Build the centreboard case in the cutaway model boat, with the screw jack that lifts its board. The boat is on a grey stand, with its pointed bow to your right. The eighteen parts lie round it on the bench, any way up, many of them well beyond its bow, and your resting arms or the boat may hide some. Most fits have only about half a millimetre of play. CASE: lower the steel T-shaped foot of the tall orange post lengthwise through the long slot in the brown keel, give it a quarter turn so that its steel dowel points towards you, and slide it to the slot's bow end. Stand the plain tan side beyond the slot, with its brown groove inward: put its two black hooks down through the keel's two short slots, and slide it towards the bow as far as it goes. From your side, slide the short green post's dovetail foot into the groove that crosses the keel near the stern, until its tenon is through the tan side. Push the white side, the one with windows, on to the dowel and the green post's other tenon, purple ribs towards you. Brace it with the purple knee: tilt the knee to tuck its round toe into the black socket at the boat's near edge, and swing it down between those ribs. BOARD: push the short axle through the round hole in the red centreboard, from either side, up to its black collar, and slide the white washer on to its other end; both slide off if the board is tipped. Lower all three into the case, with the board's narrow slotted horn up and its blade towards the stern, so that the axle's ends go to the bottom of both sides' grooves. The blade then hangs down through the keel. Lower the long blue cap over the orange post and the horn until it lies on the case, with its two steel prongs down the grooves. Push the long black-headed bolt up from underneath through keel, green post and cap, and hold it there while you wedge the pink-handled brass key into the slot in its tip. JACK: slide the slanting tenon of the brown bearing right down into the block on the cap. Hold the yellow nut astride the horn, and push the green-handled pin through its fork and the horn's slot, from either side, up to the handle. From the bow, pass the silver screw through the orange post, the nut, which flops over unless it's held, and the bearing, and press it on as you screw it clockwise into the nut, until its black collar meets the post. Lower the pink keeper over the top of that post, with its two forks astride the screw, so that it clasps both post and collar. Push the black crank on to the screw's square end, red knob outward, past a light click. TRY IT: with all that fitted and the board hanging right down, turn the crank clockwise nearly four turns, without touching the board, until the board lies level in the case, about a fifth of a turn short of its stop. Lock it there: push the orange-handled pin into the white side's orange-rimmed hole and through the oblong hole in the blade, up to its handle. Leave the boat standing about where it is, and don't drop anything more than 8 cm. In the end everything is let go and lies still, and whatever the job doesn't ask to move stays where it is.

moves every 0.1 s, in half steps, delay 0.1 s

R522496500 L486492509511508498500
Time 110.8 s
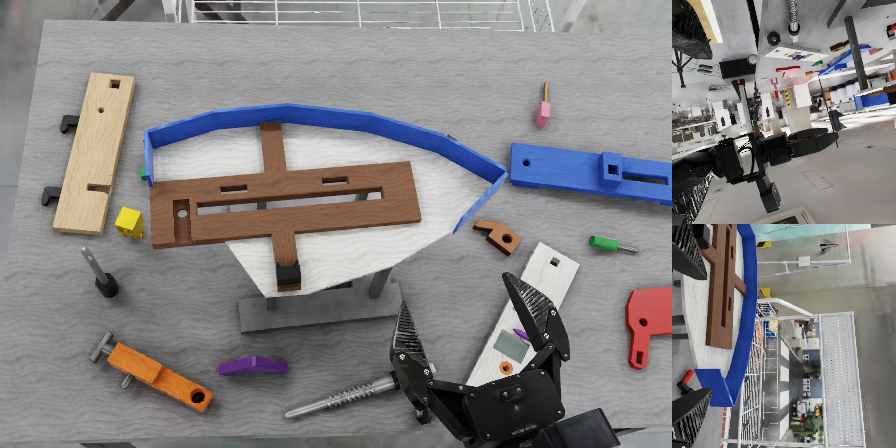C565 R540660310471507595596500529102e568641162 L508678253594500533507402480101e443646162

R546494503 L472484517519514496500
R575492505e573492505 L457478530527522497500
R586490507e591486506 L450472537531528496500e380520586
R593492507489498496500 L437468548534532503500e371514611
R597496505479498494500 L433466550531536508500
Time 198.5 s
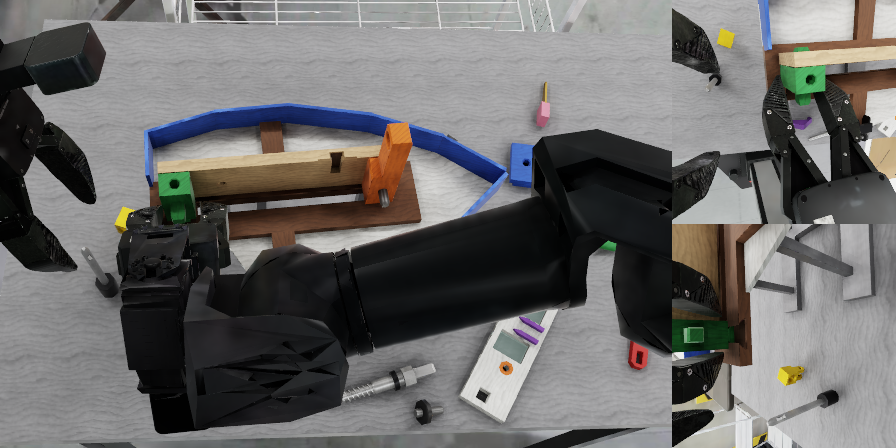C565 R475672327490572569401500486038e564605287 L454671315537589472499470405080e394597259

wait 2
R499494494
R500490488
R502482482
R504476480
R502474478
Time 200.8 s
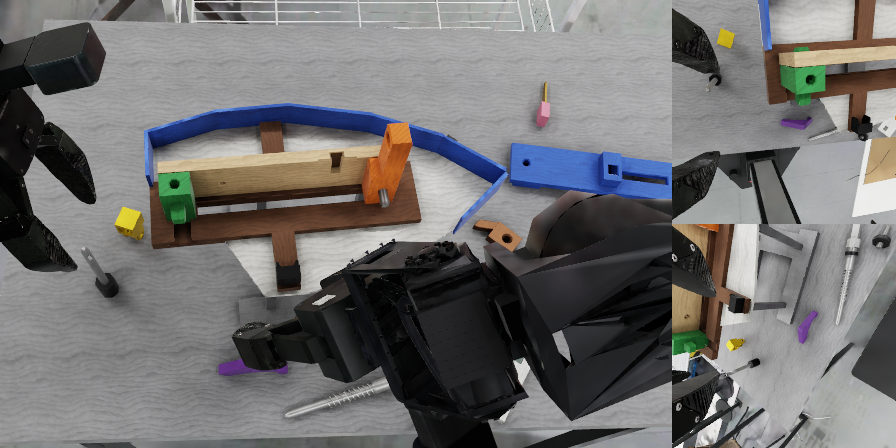C565 R504655294459586528420481443077e612586269 L454671315537589472499470405080e394597259

R611502474481498521500e595516366
R613512484484506519500e576516367
R614520491484512517500
R613530497485518511500
R613536505486524507500
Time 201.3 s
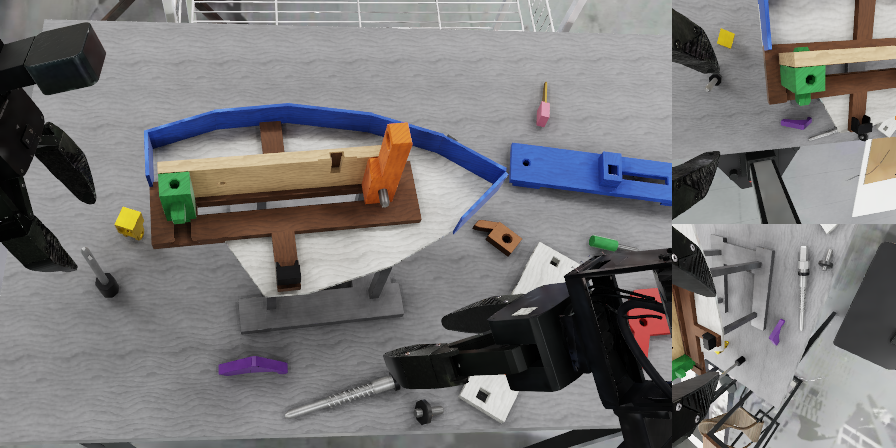C565 R532657289443581517425458449077e633588237 L454671315537589472499470405080e394597259

R608548510485532501500
R607556516485540495500
R598564522482546488500
R592570529481550484500
R577574532480550480500
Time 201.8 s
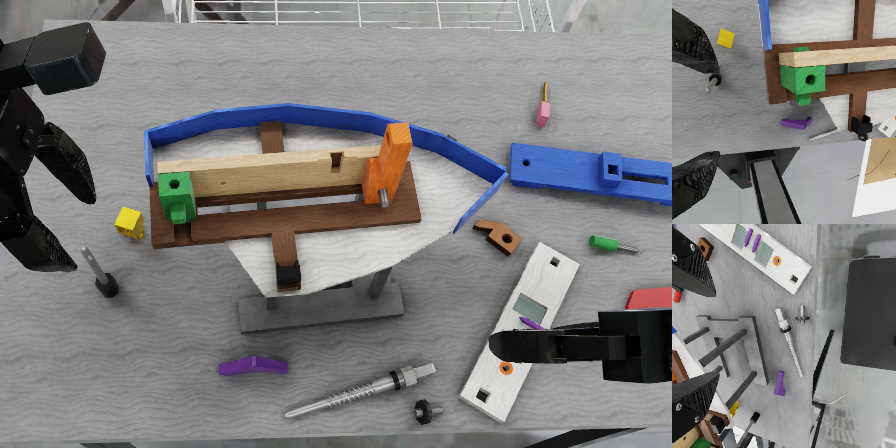C565 R559670294453585524412456483077e636588221 L454671315537589472499470405080e394597259

R569578534477552475500
R550576535475546474500
R542574535475542474500
R533572537472540476500
R527572536470536478500
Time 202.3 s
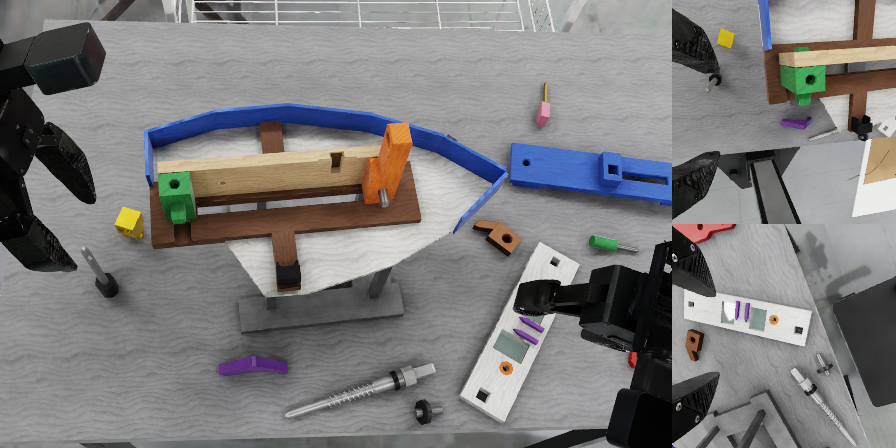C565 R575688304485597518407480530077e634592233 L454671315537589472499470405080e394597259

R520572533473528480500
R519574528477524483500e457556569
R513568515486514489500e470552539
R503562507495508497500
R502534500
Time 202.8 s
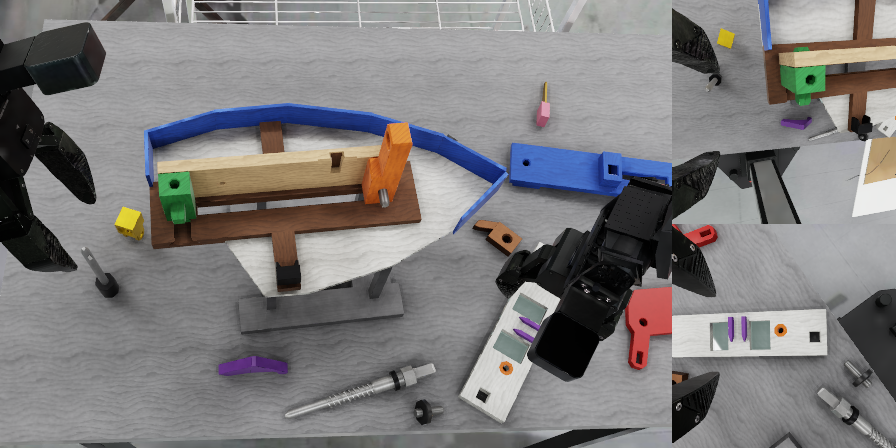C565 R578705310501600501414500551077e626602250 L454671315537589472499470405080e394597259

R502512498
hold
hold
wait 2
R497518495498498502500
R496534491
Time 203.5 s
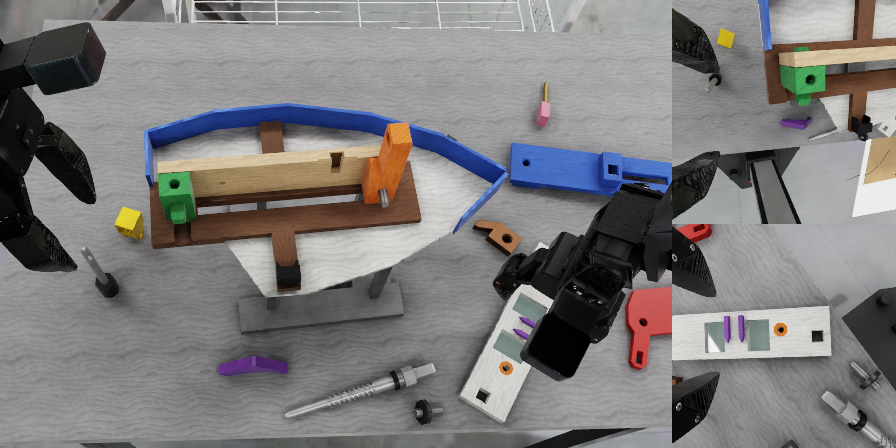C565 R579709310501600501414500552077e624604251 L454671315537589472499470405080e394597259

R498546489498500502500
R499548494
R501538496
R500530498
R500516500
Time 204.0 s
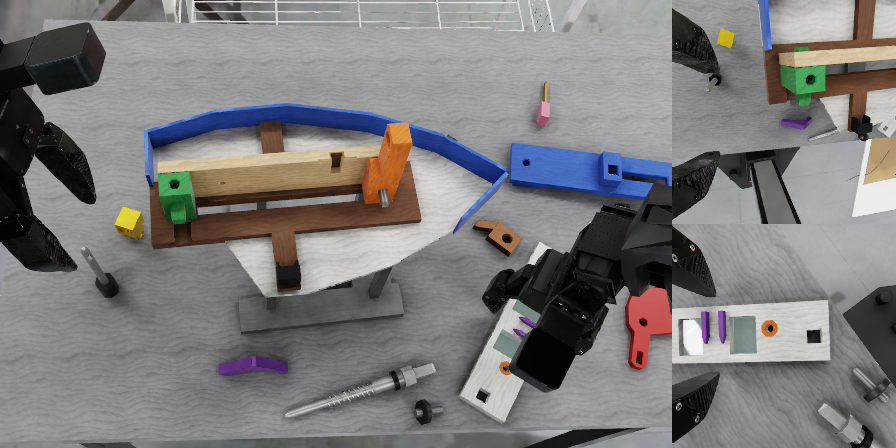C565 R578718309499600500414500551077e622608253 L454671315537589472499470405080e394597259

R500506498
R500500500500500502460
R500500500500500502460
R502500500500500500460
R500500500500500500460
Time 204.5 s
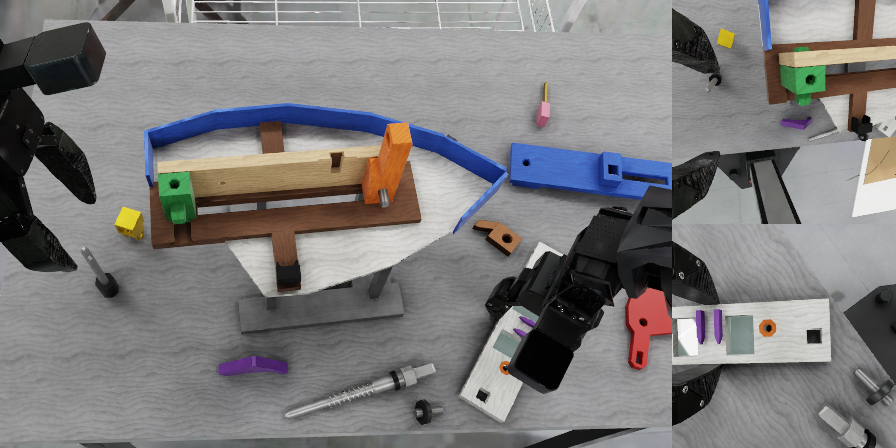C565 R578720309499600500414499551060e622608254 L454671315537589472499470405080e394597259

R500500500500500500460
R500500500500500500460
R500488500
R500478500
R500462502
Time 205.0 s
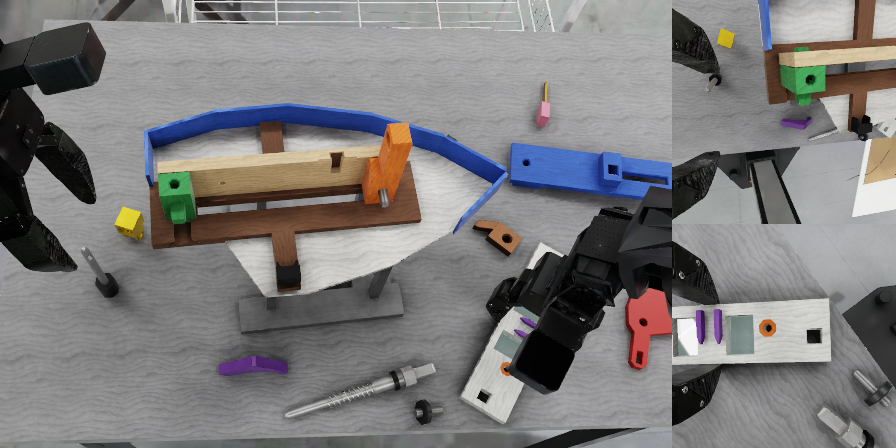C565 R578719309499600499414500551060e622608253 L454671315537589472499470405080e394597259

R497450504
R497448505
R497448505
R497468504
R497488504
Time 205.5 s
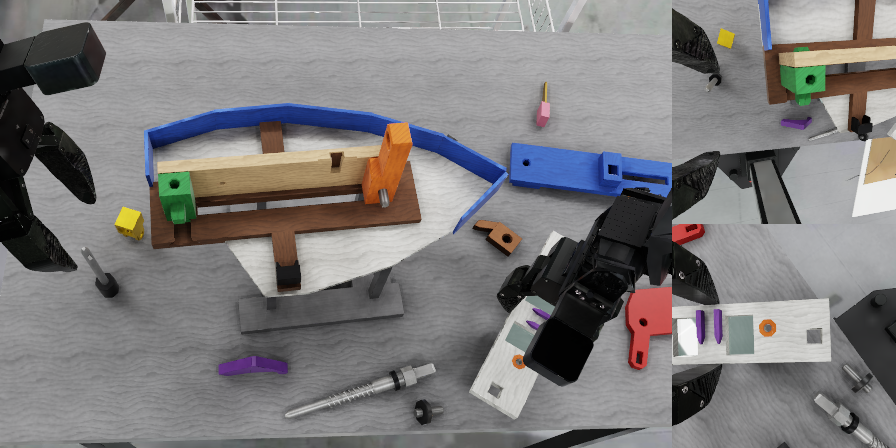C565 R578708309499600499414500551060e625604251 L454671315537589472499470405080e394597259

hold
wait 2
R489488485499500504490 L507490495507508495500
R480480469498500510490 L514478491515516489500
R464468456497502516490 L523464486524524484460
R456460446498502518490 L528458483528530481460
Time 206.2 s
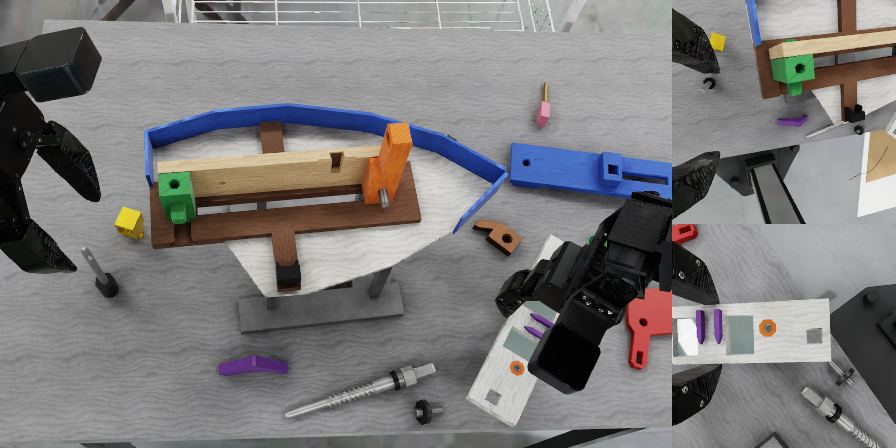C565 R575705304494600498414496552060e627602248 L455668314539589476490478403077e391596256

R440446443498502522490 L535448479533536478460
R430438441497502524490 L537444477536538475474
R422430451497502524490 L538440475538540473487
R421428457498502522490 L536442475538540475494
R419424467500502522490 L536442475538540475500
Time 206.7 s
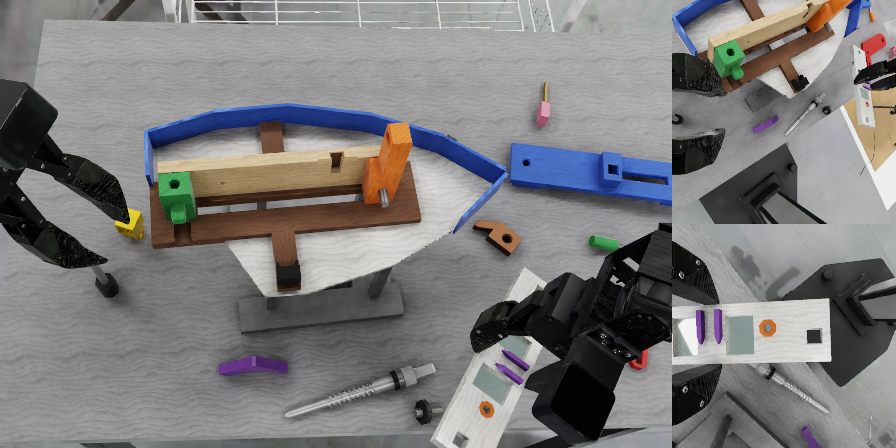C565 R559690290475597495418481554060e632597238 L465654309552585489457515411033e382595245

R418424471498502522490 L538442475538540475500
R418422481498502522490 L535442477538540475500
R417422487500502522490 L535442477538542475500
R417422495500502522490 L533444478538540475500e502518498
R414422499498502522490 L535444481538538475500e507522506
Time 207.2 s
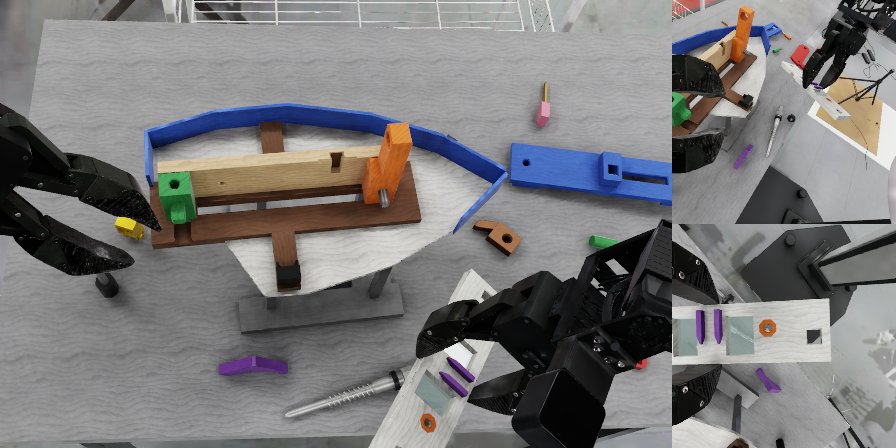C565 R538671284456589494425467557060e632594238 L474638303568573494436554445032e380595241

R414424509498502522490 L537442479538540473500
R415424515500502520490 L537440479538540473500
R419426528502500513490e472524556 L544462483531532478500
R421426535501500506490e461528572 L554482485526526485500
R430436543 L551508488514514493500
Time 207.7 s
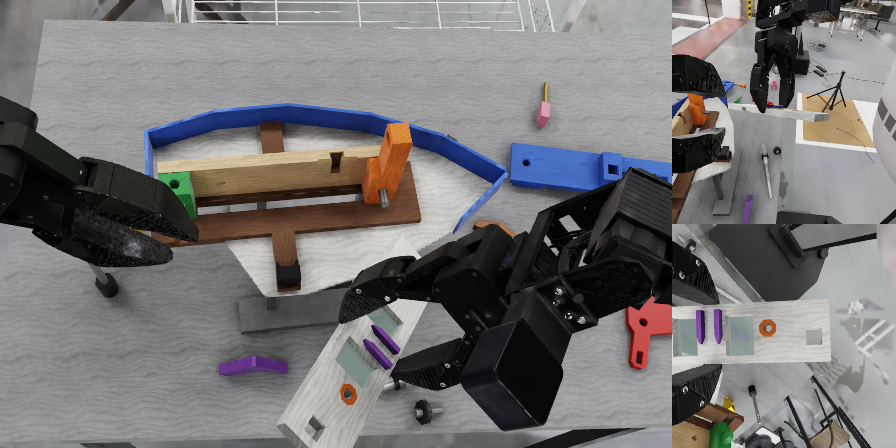C565 R517652287443582493432457559060e628596248 L485625297580560490439579488032e383599245

R441444547 L546522493503504496500
R456458544 L526518493
R465468540 L509506494
R483484523
R494492509
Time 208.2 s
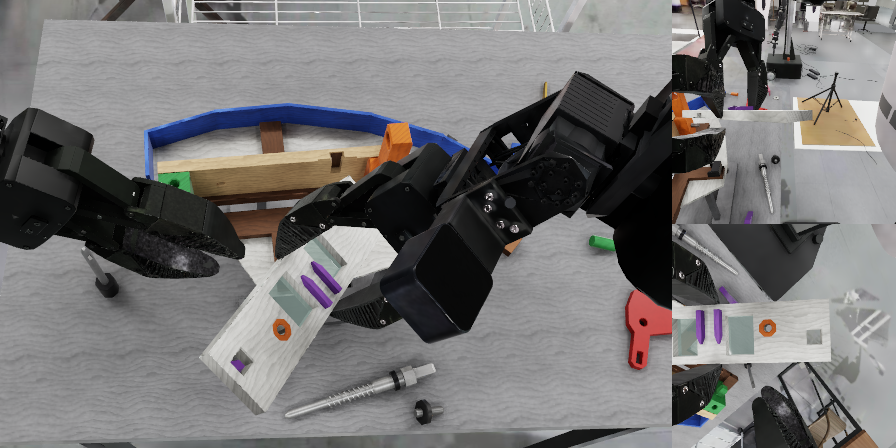C565 R505642297442581493432456559060e619599262 L492628296581558489441580493032e386602248

R500498502
R500498502
R499498504
R500498502
hold
hold
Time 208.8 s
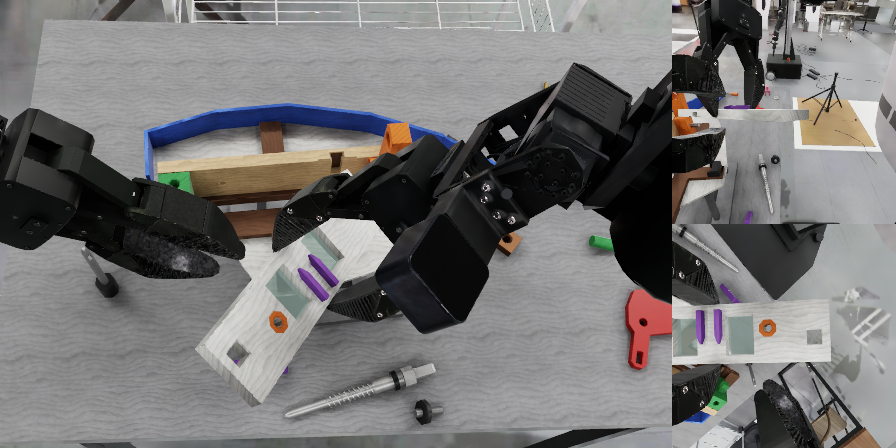C565 R504641298442581493432456559060e618598262 L492628296581558489441580493032e386603248

hold
L513512498
L523522497
L519516496
L515512495
L517512497
L517514495
